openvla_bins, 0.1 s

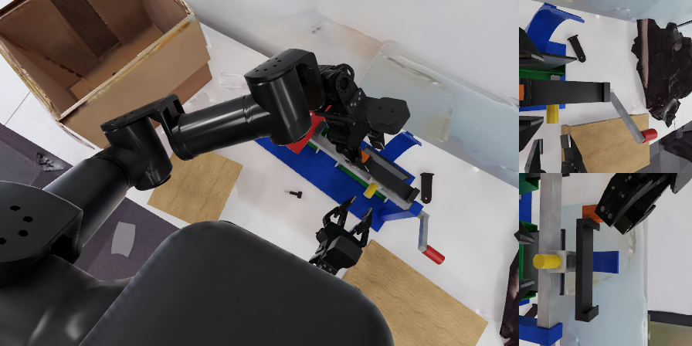R 222 78 742, 58 -70 41, 80 59 -13, 35. L 228 -35 688, 57 56 60, -61 78 -15, 52. Camera 966, 0 -20 -98

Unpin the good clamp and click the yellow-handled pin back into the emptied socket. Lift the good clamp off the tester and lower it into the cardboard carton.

132 123 129 128 128 129 85 131 131 132 128 128 128 125
